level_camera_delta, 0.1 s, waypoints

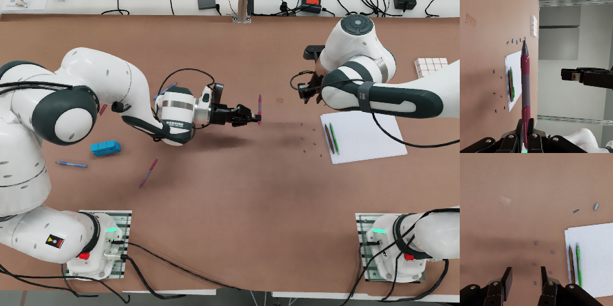R 288 840 475, 0 100 3, 100 -1 1, 39. L 103 899 433, 99 14 -6, 14 -99 3, 9. Camera 1038, 0 95 32, 100 0 0

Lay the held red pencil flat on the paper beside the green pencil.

R439515517497502501501 L553494513503496483491
